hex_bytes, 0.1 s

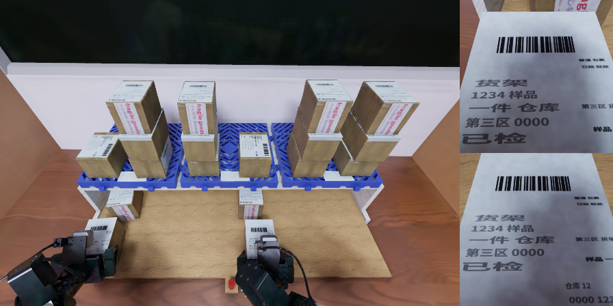R 89 630 233, 1 55 83, 100 -3 0, 96. L -379 625 244, -6 55 83, 100 0 7, 96. Camera 713, 0 70 71, 100 0 0

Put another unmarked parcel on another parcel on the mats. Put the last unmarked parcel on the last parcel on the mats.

8037FA7FD80080080000C7FC7FA7FE800800800010
